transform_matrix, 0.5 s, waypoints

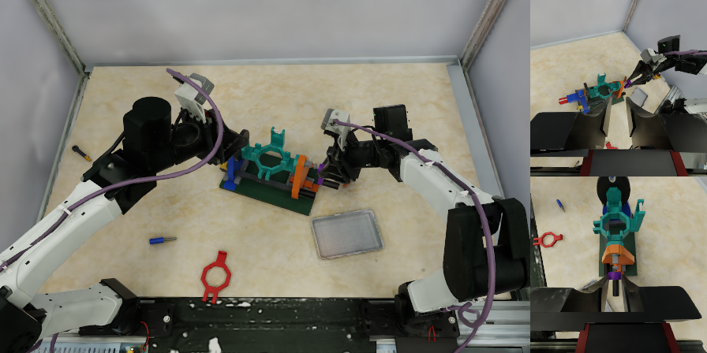R 313 -133 128, 27 81 -52, 93 -35 -7, 24. L 290 48 291, 63 -72 -29, -62 -69 36, 29. Camera -167 -35 953, 49 4 -87, 1 -100 -4
right matrix: 0.238 0.934 0.266 0.313 0.463 -0.350 0.815 -0.133 0.854 -0.071 -0.515 0.128; gripper: 0.024
left matrix: 0.460 -0.625 0.631 0.290 0.045 -0.693 -0.719 0.048 0.887 0.359 -0.291 0.291; gripper: 0.029

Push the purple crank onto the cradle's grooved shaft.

right matrix: 0.228 0.937 0.265 0.318 0.462 -0.344 0.817 -0.129 0.857 -0.064 -0.512 0.130; gripper: 0.000
left matrix: 0.459 -0.628 0.628 0.290 0.046 -0.689 -0.723 0.048 0.887 0.361 -0.287 0.291
